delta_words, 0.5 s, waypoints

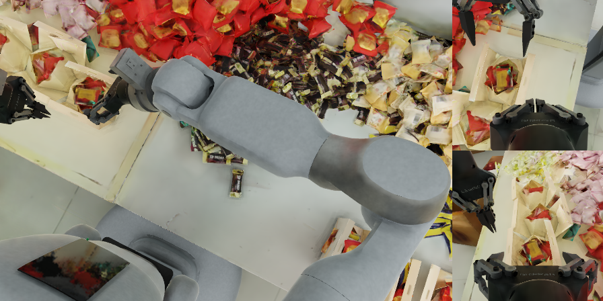R -275 838 255, -70 69 21, 44 18 88, 101. L -376 844 205, 25 97 -5, -18 0 -98, 5. Camera 960, 0 99 15, 100 0 0

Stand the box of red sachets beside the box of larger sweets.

R left 30 down 1 away 21 ccw 3 tipleft 1 open 1 L right 0 close 1
